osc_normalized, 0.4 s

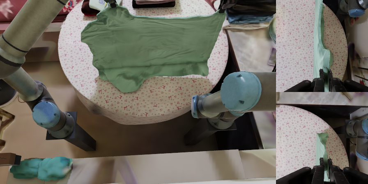R 325 -357 513, -8 -2 -100, -100 2 8, 9. L 347 98 547, -9 -23 -97, -100 5 8, 9. Camera -315 28 1122, 41 -2 -91, -5 -100 -1

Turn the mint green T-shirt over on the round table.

[0.040, 0.005, -0.110, 0.003, 0.017, -0.013, 1.00, 0.068, -0.002, -0.078, 0.031, 0.006, -0.014, 1.00]
